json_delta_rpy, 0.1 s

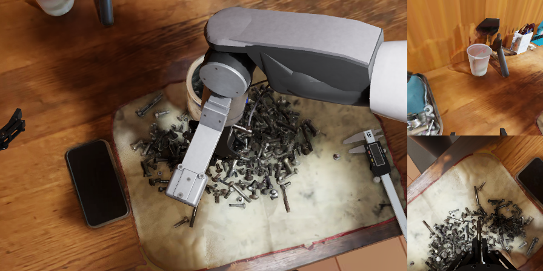R 352 -2 140, -18 11 -98, 53 85 -1, 6. L 466 331 127, 79 -21 -58, -25 -97 1, 70. Camera 115 37 1056, 29 -3 -96, -12 -99 0

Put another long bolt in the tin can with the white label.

{"right": {"position": {"x": 12.0, "y": -2.0, "z": 6.0}, "rotation": {"roll": -0.8, "pitch": -1.2, "yaw": -1.0}, "grip": 0.00}}
